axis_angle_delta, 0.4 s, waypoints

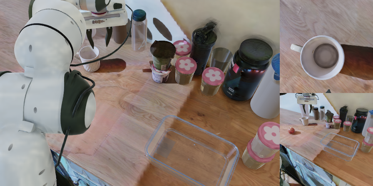R 634 256 173, -6 6 -100, 70 -71 -9, 43. Camera 41 -239 882, 52 28 -81, 48 -88 0

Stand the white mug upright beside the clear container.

position: 3.0 3.7 -7.5; rotation: 0.01 -0.02 -1.00 1.1; gripper: 4.4
